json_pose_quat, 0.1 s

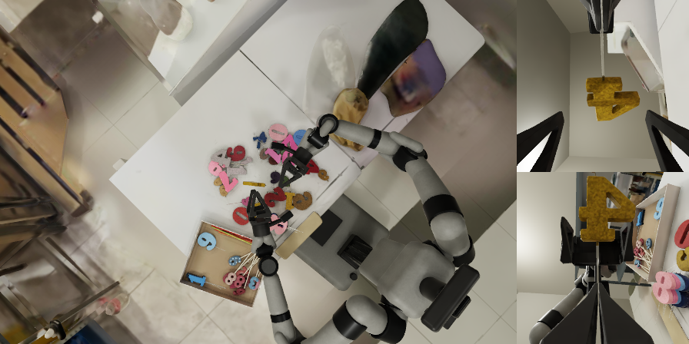R 471 21 227, -5 100 -2, 14 -2 -99, 1. L 520 100 233, 75 -66 10, 14 1 -99, 87. Camera 517 95 1366, 3 -5 -100, -78 -63 0
{"right": {"position": [0.471, 0.021, 0.227], "rotation": [0.698, -0.712, -0.067, -0.032], "gripper": 0.001}, "left": {"position": [0.520, 0.100, 0.233], "rotation": [0.339, -0.247, 0.623, -0.660], "gripper": 0.087}}

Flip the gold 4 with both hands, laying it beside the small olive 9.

{"right": {"gripper": 0.000}, "left": {"position": [0.524, 0.090, 0.224], "rotation": [0.325, -0.253, 0.628, -0.660], "gripper": 0.088}}
